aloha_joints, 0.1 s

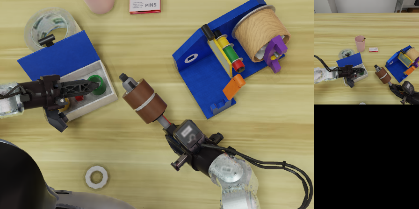R joints 20 -33 7 -22 12 17 40, 204 -104 55, 55 66 -50, -74 67 6, 20. L joints -36 56 -53 9 79 -30 22, 285 50 90, 32 -85 -42, -34 -52 78, 0. Camera 1 -204 877, 30 15 -94, 6 -99 -14
[-0.625, 0.973, -0.925, 0.149, 1.385, -0.520, 0.382, 0.00, 0.357, -0.572, 0.128, -0.380, 0.214, 0.292, 0.695, 0.24]

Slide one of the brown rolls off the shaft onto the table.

[-0.625, 0.973, -0.925, 0.149, 1.385, -0.520, 0.382, 0.00, 0.363, -0.562, 0.139, -0.378, 0.212, 0.267, 0.699, 0.00]
